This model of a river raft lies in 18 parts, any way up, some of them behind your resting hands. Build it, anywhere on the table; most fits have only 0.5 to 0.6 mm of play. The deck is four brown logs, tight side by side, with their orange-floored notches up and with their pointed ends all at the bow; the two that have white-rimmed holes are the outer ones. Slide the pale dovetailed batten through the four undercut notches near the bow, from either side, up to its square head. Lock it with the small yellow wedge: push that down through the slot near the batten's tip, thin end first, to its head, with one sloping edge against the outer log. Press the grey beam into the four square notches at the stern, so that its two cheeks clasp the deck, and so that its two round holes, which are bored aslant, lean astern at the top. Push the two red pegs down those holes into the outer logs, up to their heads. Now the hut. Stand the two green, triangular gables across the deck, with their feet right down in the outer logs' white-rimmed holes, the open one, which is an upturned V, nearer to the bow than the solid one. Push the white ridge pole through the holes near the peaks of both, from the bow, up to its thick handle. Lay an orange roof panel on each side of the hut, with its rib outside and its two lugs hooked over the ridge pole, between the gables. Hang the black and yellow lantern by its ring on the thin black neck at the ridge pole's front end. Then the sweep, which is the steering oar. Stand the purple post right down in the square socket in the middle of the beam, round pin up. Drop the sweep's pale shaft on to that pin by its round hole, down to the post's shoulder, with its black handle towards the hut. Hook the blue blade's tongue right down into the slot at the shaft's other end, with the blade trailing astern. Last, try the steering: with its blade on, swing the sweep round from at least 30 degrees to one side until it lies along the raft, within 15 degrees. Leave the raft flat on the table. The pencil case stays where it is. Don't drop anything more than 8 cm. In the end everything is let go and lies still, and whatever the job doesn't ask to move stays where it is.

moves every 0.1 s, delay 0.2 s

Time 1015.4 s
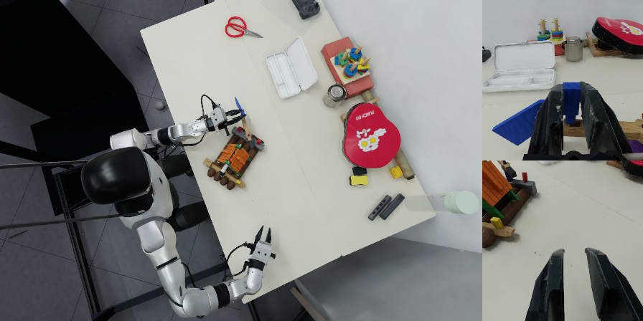C579 R520731237528537588595498470018e464690190 L501727334594500533533509406013e411737311

L500499499
hold
hold
hold
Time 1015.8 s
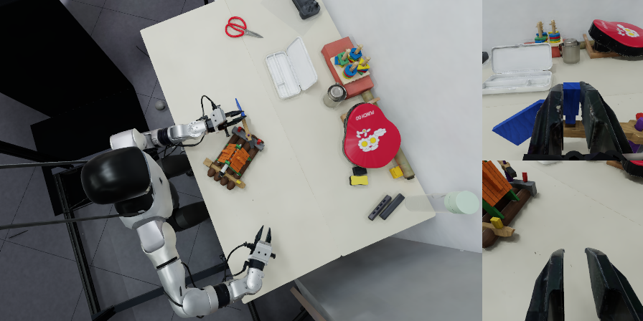C579 R520731237528537588595498470018e464690190 L501726334595500532532509406013e410737311

R498499510498497500500
R496497520496495500500
R493495532495493500500
R492495538495493501500
R492496534496494501500
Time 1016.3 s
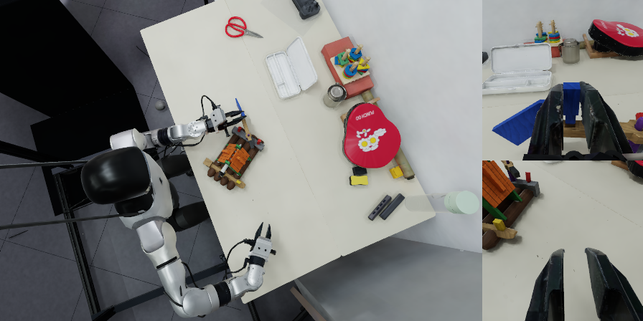C579 R519730243525540588597497474018e465689190 L501726334595500532532509406013e410737311

R492496535496494501500
R491495537496494501500
R491494540496494501500
R490495539496495501500
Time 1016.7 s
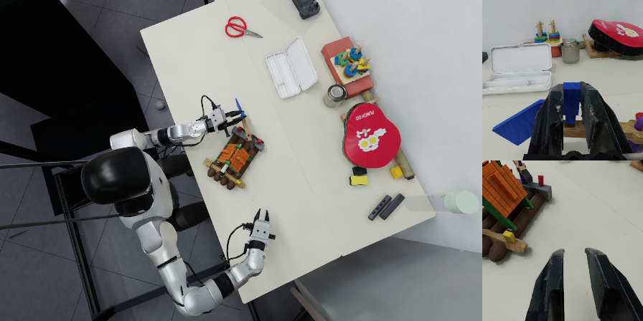C579 R516728255518544588598496482018e467689192 L501726334595500532532509406013e410737311

R490496540496495501500
R491495539496495501500
R491495539496495501500
R491495539496495501500
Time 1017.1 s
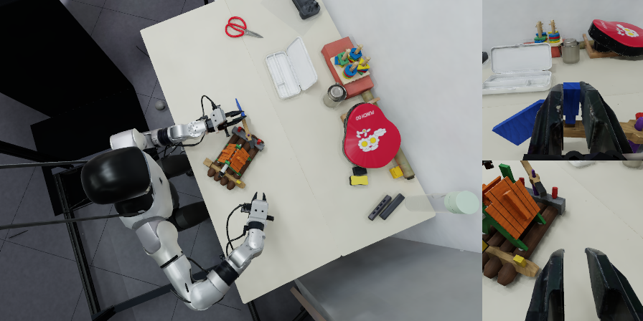C579 R513726269512548587599496488018e472690196 L501726334595500532532509406013e410737311

R491495538496495500500
R492494538496496500500
R492494539496496500500
R492493538497495500500
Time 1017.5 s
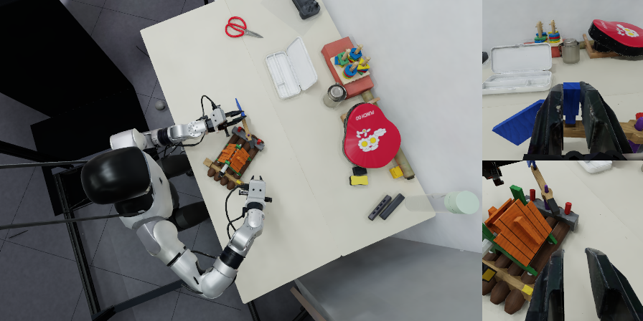C579 R511724283507552585600497494018e479693204 L501726334595500532532509406013e410737311

R493493538496495501500
R493492539496495501500
R492492539496496501500e514501539
R493493537496496500500e511500539
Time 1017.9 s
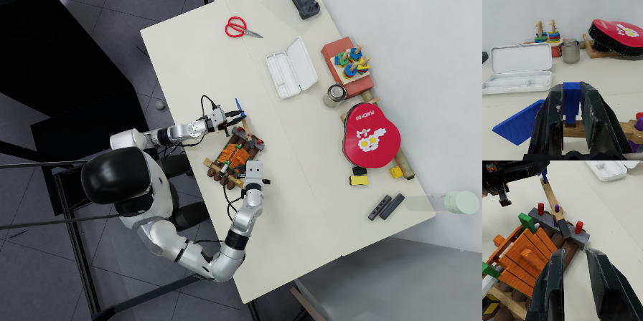C579 R508721297502556583600496501018e485693215 L501726334595500532532509406013e410737311

R495491535497495499500
R498488531498496498500
R497492525498496499500
R497494516498497499500
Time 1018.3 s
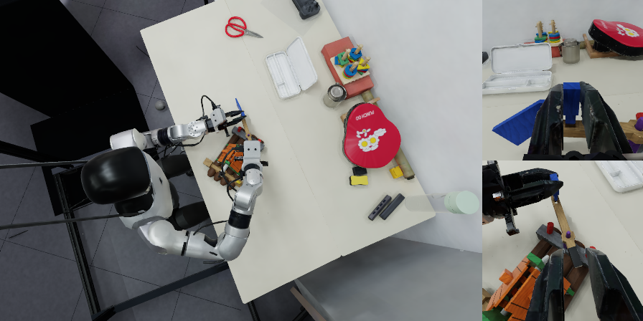C579 R505720308497559581600498505018e489693227 L501726334595500532532509406013e410737311

R498494514498497498500
R497493514498496498500
R496492516499496498500
R497493514499496498500
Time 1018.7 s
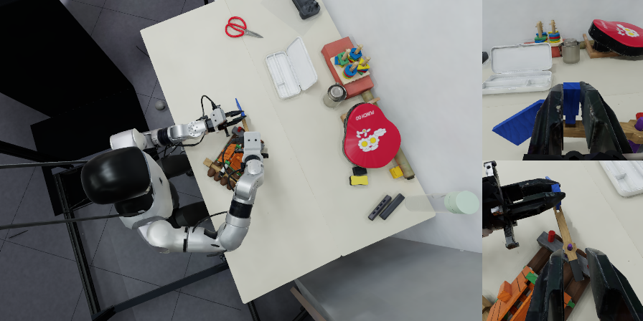C579 R505720313494562579600499508018e489691233 L501726334595500532532509406013e410737311

R496493513499496499500
R496493512499496498500
R496492512500497498500
R496492512500497498500
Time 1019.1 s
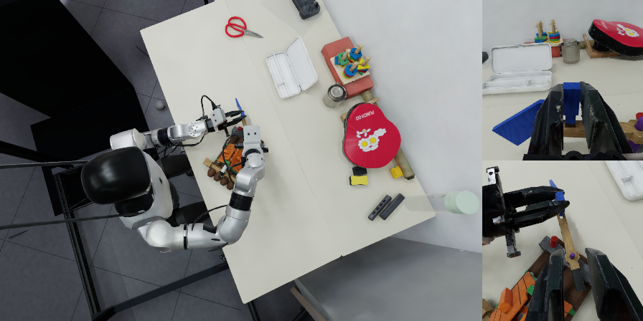C579 R504720316492564577599500511018e489689237 L501726334595500532532509406013e410737311

R497492510501497498500
R498493507501498498500
R497493506501498498500
R497493506501498498500
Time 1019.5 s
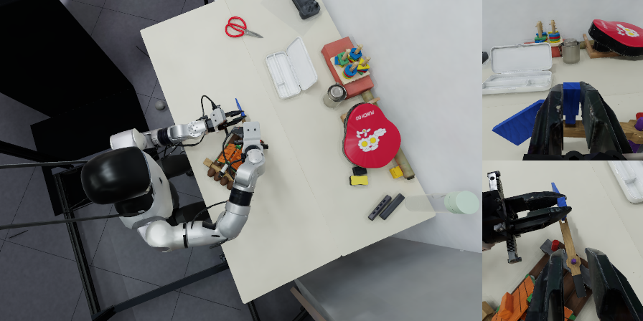C579 R504719318491564576599500512018e489688240 L501726334595500532532509406013e410737311

R496493506501498498500
R496493505501498498500
R497494504501498498500
R498496503
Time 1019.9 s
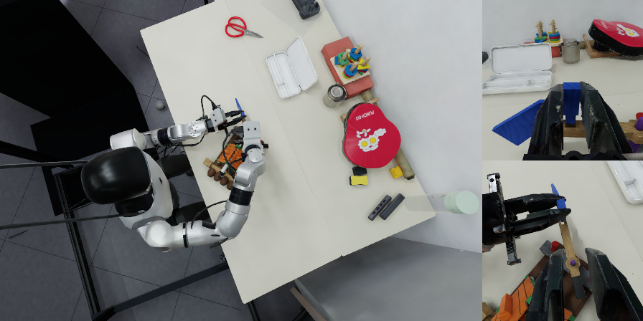C579 R504718319491564576599500512018e489688240 L501726334595500532532509406013e410737311

R499498501
hold
hold
hold
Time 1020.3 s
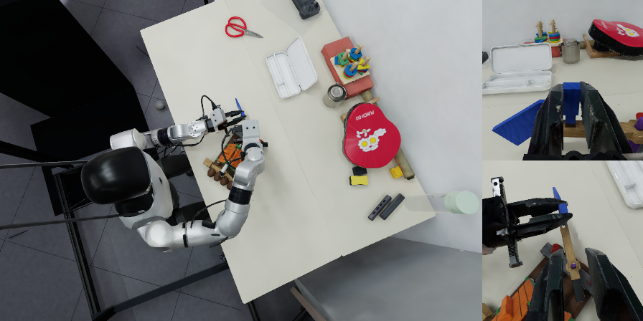C579 R503718319490564576599498514018e489688241 L501726334595500532532509406013e410737311

hold
L500500499501500499490
L500500498503501499490
L501499497504501499490
L501499496505501500490
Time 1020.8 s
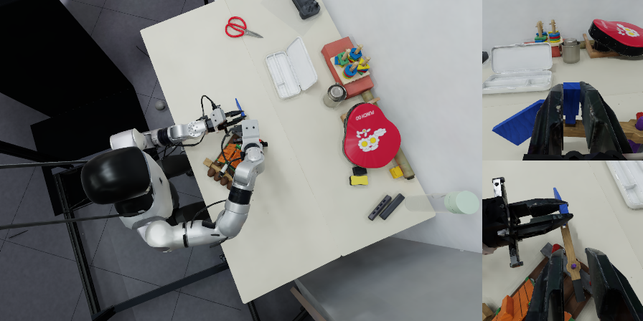C579 R503718319491564576599498514018e489688241 L501726334595499532532508406013e410737312

L501501497504501500490
L500502499
L500504499
L500504499
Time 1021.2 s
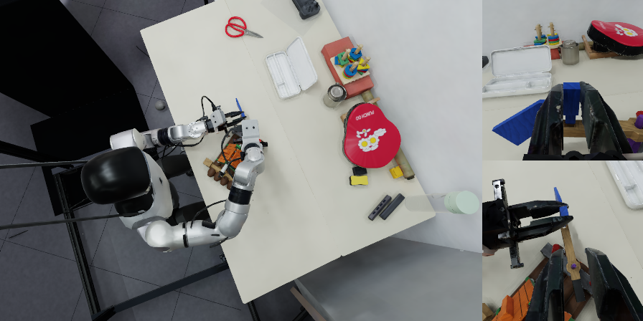C579 R503718319491564576599498514018e489688241 L501727333595498531531512406013e410737312

L501504499
L501504499
L501502499
hold
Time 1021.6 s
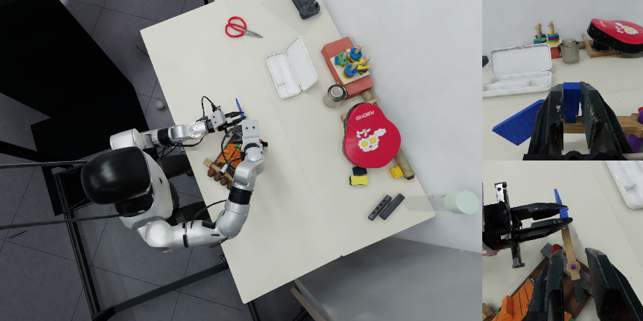C579 R503718319491564576599498514018e489688241 L501728333595498531531512406013e409737312

hold
hold
hold
hold
hold
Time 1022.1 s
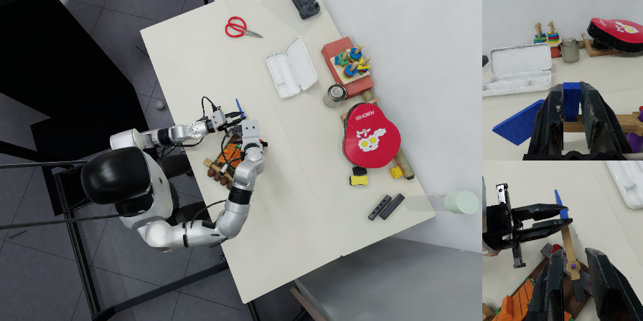C579 R503718319491564576599498514018e489688241 L501729333595498531531513406013e409737312

hold
hold
L500503500
L500506501
L499505501
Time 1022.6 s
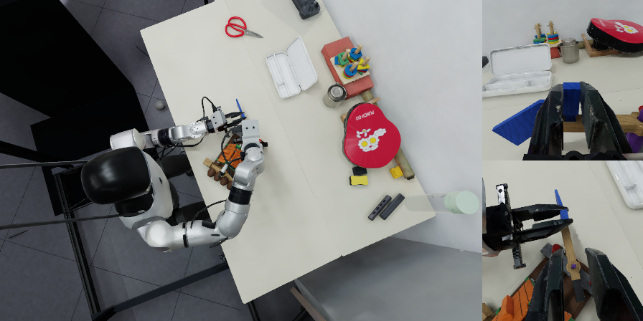C579 R503718319491564576599498514018e489688241 L501729333595497531531513406013e409737312

L499506501
L499507501500499499490
L500506501
L500504500
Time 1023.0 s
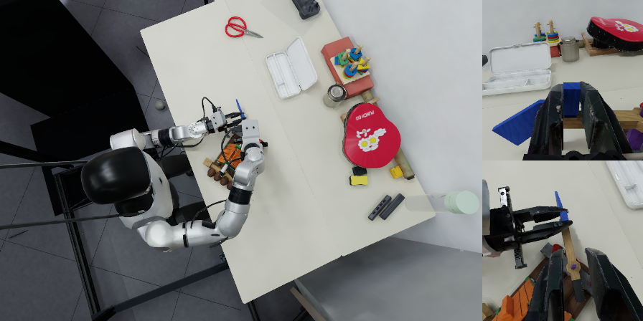C579 R503718319491564576599498514018e489688241 L501731333595497531531513406013e409737311

hold
hold
hold
hold
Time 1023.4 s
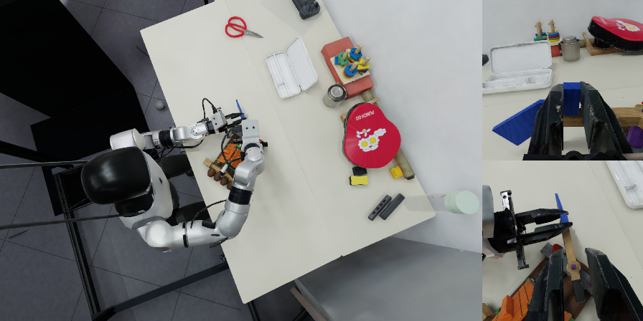C579 R503718319491564576599498514018e489688241 L501731334595496531531513406013e409737311

L500503501498501500490
L500505501496501500490
L500507502494501500490
L500509502493501500490
L500507502495501501490
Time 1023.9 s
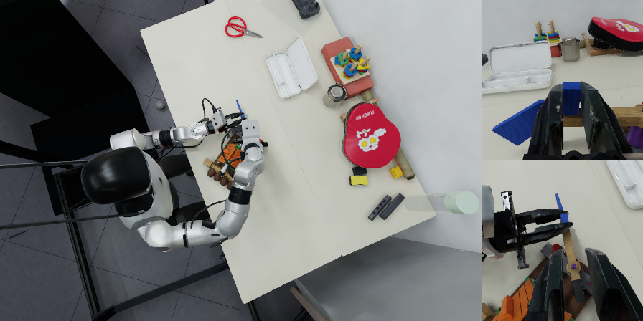C579 R503718319491564576599498514018e489688241 L501732334595496531531511406013e409737311

L500506501497501501490
L500505500
L500505500
L500505500
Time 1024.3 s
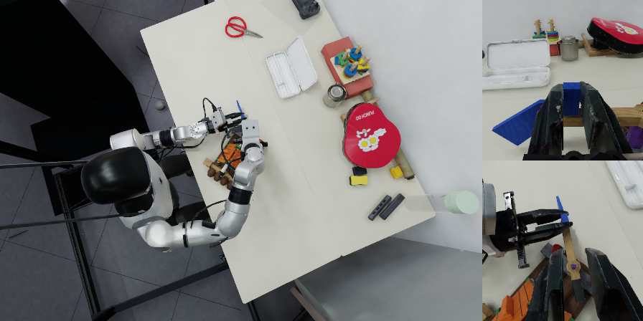C579 R503718319491564576599498514018e489688241 L501732334595496530531507405013e409737310

L500505500
L500505500
L500504500
L500504500
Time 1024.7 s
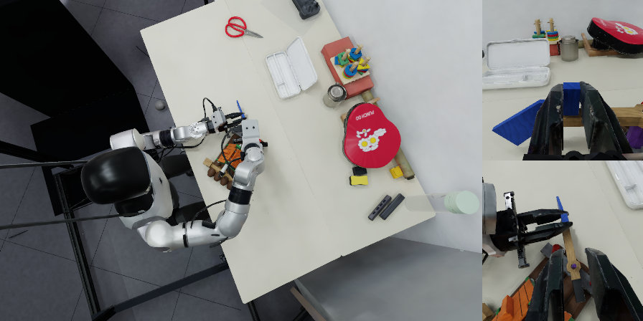C579 R503718319491564576599498514018e489688241 L501733334595496530531507405013e409737310

L500503500
L500503500
L500503500
L500502500
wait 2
L500504500497501500490
L500507501495501500490
L500507501495501499490
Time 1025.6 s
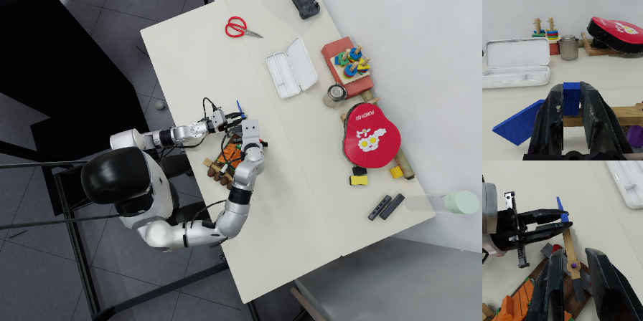C579 R503718319491564576599498514018e489688241 L501733335595496530530506405013e409737310

L500508502494501499490
L500509502494501499490
L499509501494501500490
L499508500496500501490
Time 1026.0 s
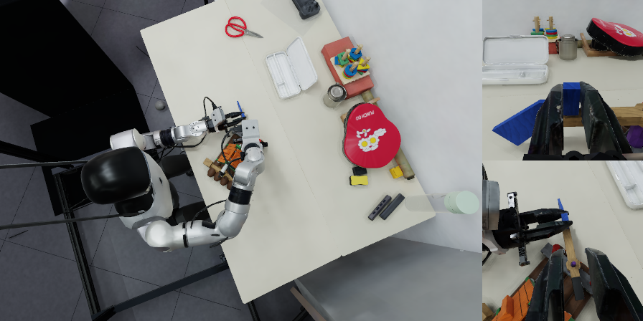C579 R503718319491564576599498514018e489688241 L501734336596495529529500404013e410737310

L499507499
L500507498
L500507498
L500507498
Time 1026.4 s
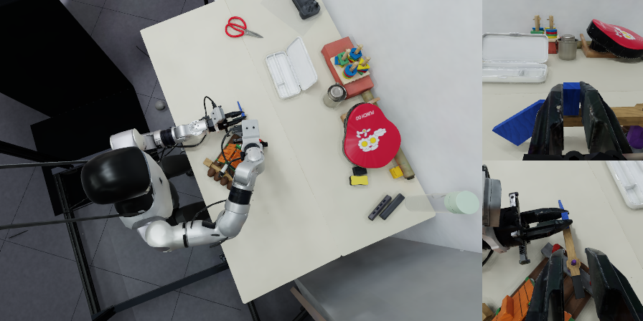C579 R503718319491564576599498514018e489688241 L501734336596495529529497404013e410737310

L500507498
L500507498
L500507498
L500507498
L500506498
L499506498
L499506498
L500506498
L500502499500500501490
L500498500500500499490
L500493501
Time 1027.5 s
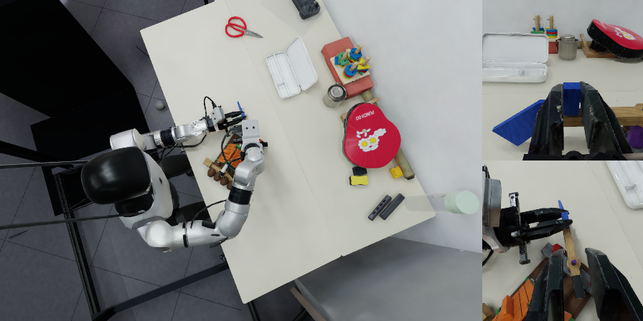C579 R503718319491564576599498514018e489688241 L501734336596495529529497404013e410737310

L500489501
L499485501
L499482501500500499490
L500483501
L500484502501499496490
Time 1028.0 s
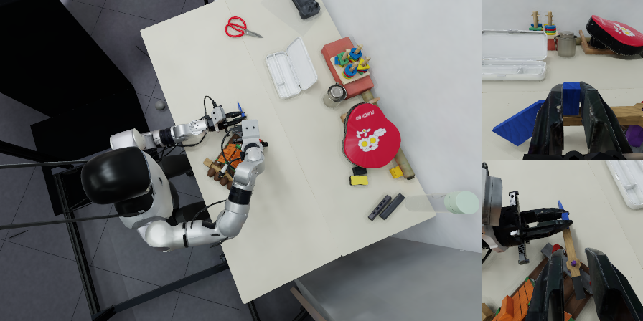C579 R503718319491564576599498514018e489688241 L501734335596500528528498404013e410737311

L500486503501498495490
L500485503501498495490
L500485503501498495490
L500485503501499495490
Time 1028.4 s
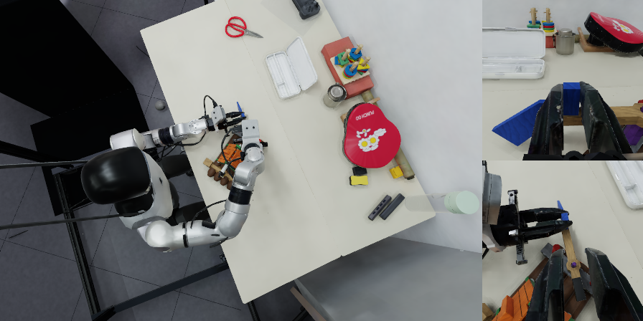C579 R503718319491564576599498514018e489688241 L501734335596501527527498404013e409737311

L500488502501499495490
L500491502501499496490
L500493502
L500497501
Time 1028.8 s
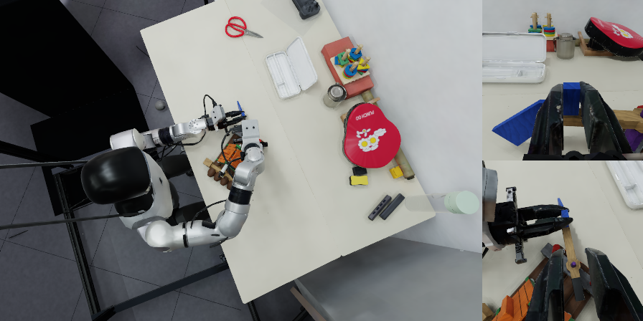C579 R503718319491564576599498514018e489688241 L501731336596497528528497404013e410737311

hold
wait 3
L501497502497502502490
L502495505493503503490
L501497504494503503490
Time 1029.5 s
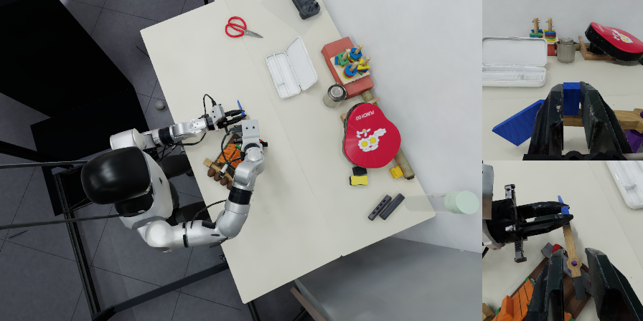C579 R503718319491564576599498514018e489688241 L501730336596497528528497404013e410737312

L500501502496502502490
L500503500
L500502500
L500502500
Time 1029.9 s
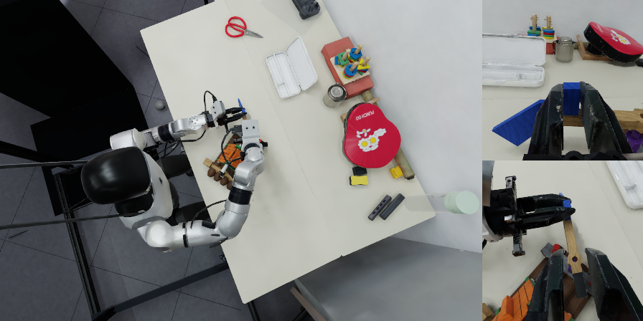C579 R503718319491564576599498514018e489688241 L501728337596500526526492404013e410737313

hold
hold
hold
hold
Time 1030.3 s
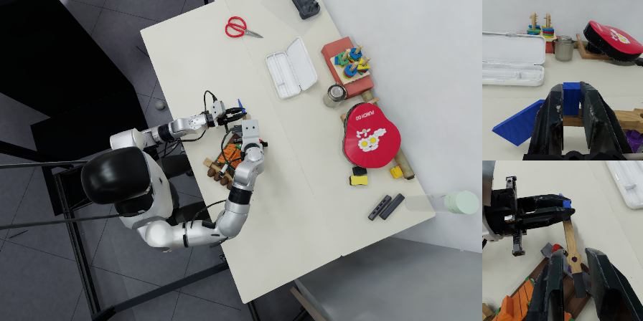C579 R503718319491564576599498514018e489688241 L501729337597500526526492404013e411736313

L502501499501501502490
L504501499501502504490
L503503499501502504490
L501504499
L500505499
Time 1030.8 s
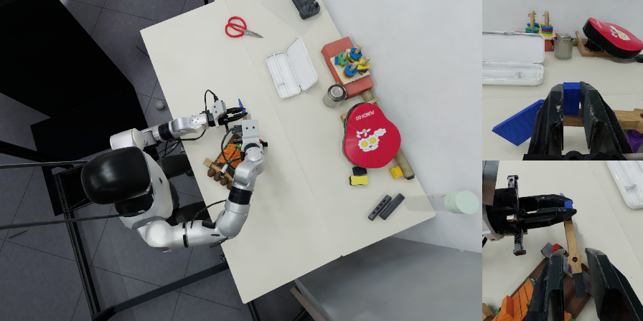C579 R503718319491564576599498514018e489688241 L502729337597503524524494403013e411736314

L500506499
L500507499
L500507498
L500506499
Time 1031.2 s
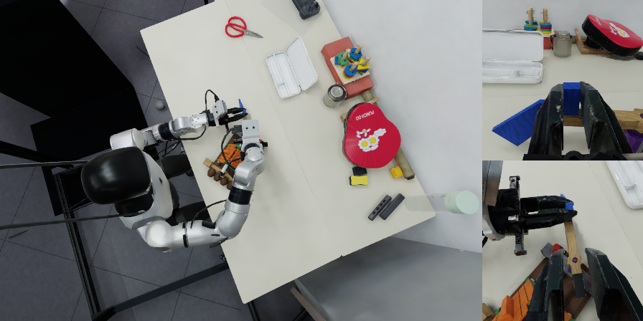C579 R503718319491564576599498514018e489688241 L502730337597504524524494403013e411736314

L500504499
L500503499
L500503499
L500502499
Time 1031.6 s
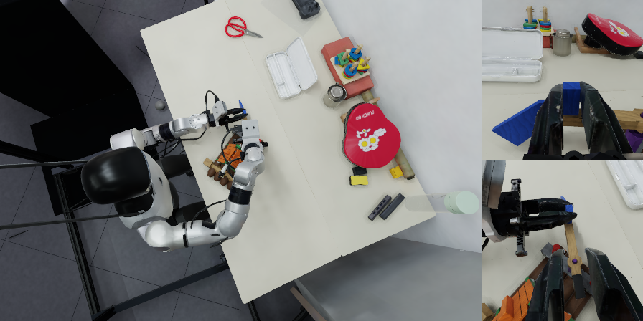C579 R503718319491564576599498514018e489688241 L502731337597504524524493403013e411736314

L500502499
hold
hold
hold
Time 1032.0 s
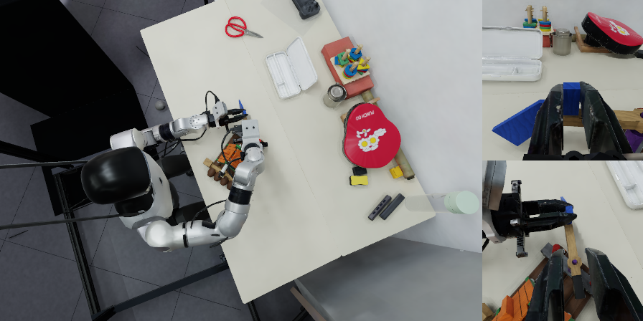C579 R503718319491564576599498514018e489688241 L502731337597504524524494403013e411736314

hold
L499501499502500499490
L499503498503500498490
L500503498504500498490
L500503498505500497490
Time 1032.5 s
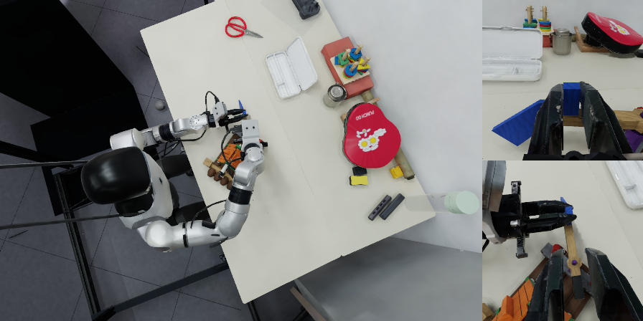C579 R503718319491564576599498514018e489688241 L502732337597503524524495403013e411736314

L500501498503500498490
hold
hold
hold
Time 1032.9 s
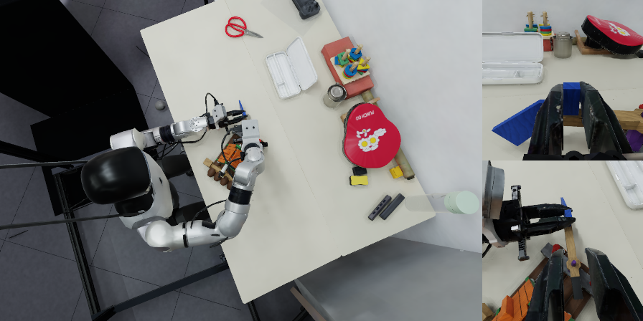C579 R503718319491564576599498514018e489688241 L502732336597499524524498403013e410737313

hold
L500502500501501500490
L500505499501502500490
L500507499501503500490
L500507499501503500490
L500505499
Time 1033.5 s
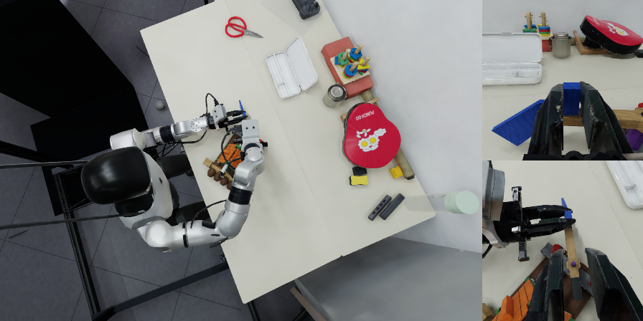C579 R503718319491564576599498514018e489688241 L502734336597499523523499403013e410737313

L500503500
L500502500
L500502500
L500502500
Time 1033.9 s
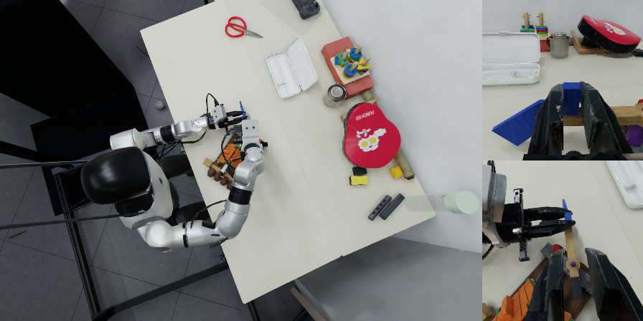C579 R503718319491564576599498514018e489688241 L502734336598498521521499402013e410737313

L500502500
L500502500
L500502500
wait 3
L500501500500500500515
L500501500500500500515
L500501500500500500511
L499497500
L500497500
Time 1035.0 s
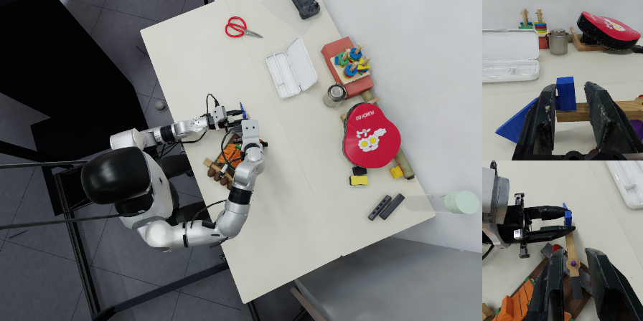C579 R503718319491564576599498514018e489688241 L502735336598500521521500402026e410737313

L500497500
L500497500
L496495499
L492492498
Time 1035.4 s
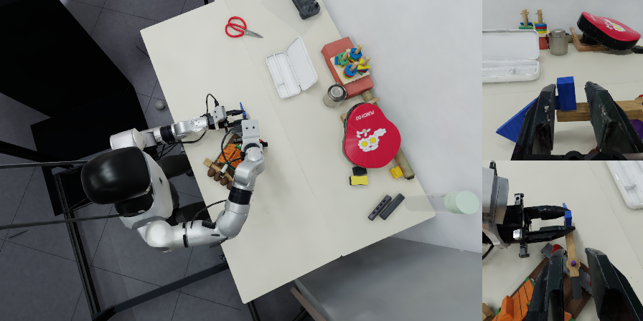C579 R503718319491564576599498514018e489688241 L502735336598499521521500402026e409736313

L486489497
L482487498
L480485498
L480485498
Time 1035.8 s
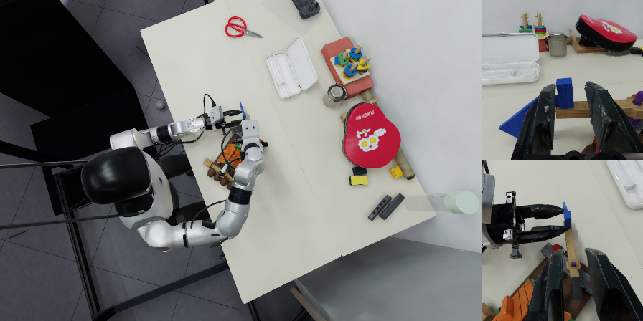C579 R503718319491564576599498514018e489688241 L498732334598499520520501402026e406736313

L487489499
L494494501
L498499502
L499501502
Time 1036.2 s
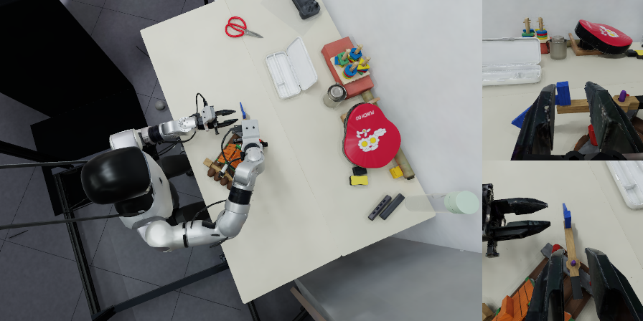C579 R503718319491564576599498514018e489688241 L493728333598498520520500402026e401735312

L499501502
L499501502
L499501502
hold
hold
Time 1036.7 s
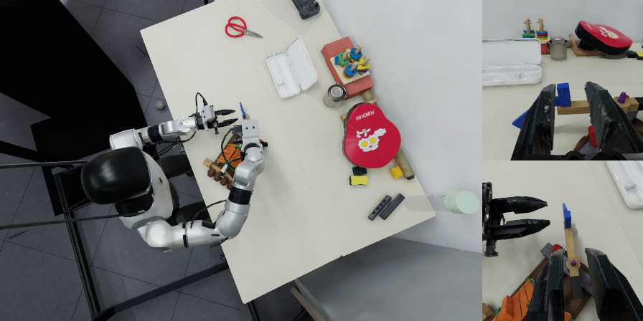C579 R503718319491564576599498514018e489688240 L493728333598498521521500402026e401735312

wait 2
R502501491502503500500 L501501499503505505500
R504503481504505500500 L502501497507509511500
R505504470506506500500 L503499495509512513500
R502503467506505500500 L504498494508512512500
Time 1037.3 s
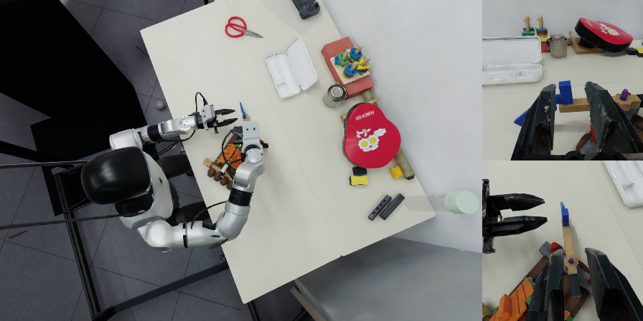C579 R505719315494563578600498510018e489689236 L493729334599503516516505401026e401734315

R501500472506504499500 L503499496506509510500
R500499473506503499500 L503499497505508509500
R501500470506503499500 L503499496506508509500
R504501467505504499500 L503499497506509510500
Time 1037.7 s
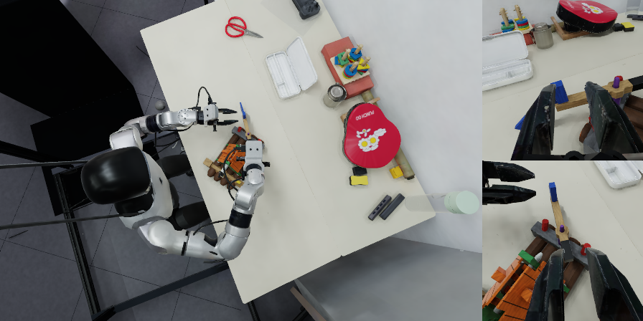C579 R507721303500559581600497502018e488693222 L494729331599516504502515401026e402730323

R503500467506503499500 L503499497506509510500
R503500467506503500500 L503499497506509510500
R503500467506503500500 L504498497506508509500
R504499468506502499500 L504499496507508510500
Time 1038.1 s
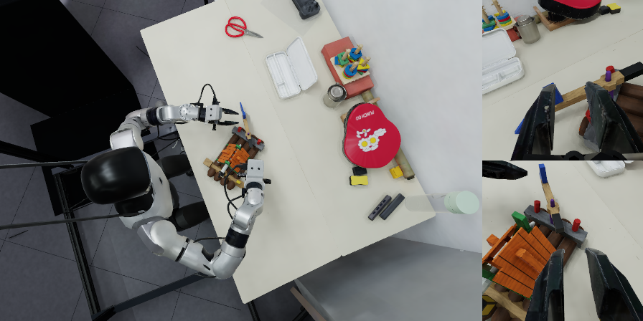C579 R510724289506556583600496495018e483695210 L495728329596527494488522403026e405726329

R504500466506503499500 L504500495507509511500
R506501467505503498500 L503500496506508511500
R506500466505503498500e480500479 L504501496506508511500
R507500466505503498500e480499482 L504502497506508511500
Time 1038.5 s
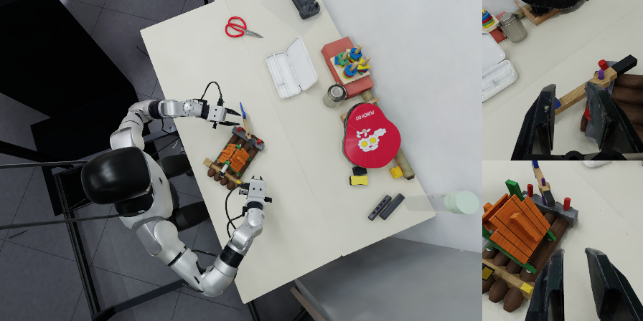C579 R512726276510552585599497490018e476694200 L497727327591539486474529408026e410721335

R510500464505504497500 L504501498506508511500
R511499464505504496500 L504501498506507511500
R510501462505504497500 L504501498506507511500
R510502463504505498500 L504501499506507511500
